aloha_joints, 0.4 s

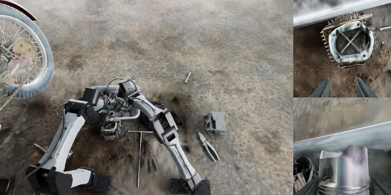R joints 38 144 121 -18 6 41, 535 140 86, 65 38 -66, 7 -89 -44, 51. L joints -9 76 77 -77 0 0, 254 212 214, 23 -3 -97, -15 -99 0, 28. Camera -89 -40 972, 55 3 -84, 4 -100 -1
[-0.157, 1.329, 1.341, -1.348, -0.001, -0.004, 0.28, 0.656, 2.512, 2.103, -0.317, 0.103, 0.717, 0.52]

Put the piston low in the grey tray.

[-0.157, 1.329, 1.341, -1.348, -0.001, -0.004, 0.29, 0.655, 2.547, 2.071, -0.317, 0.103, 0.717, 0.10]
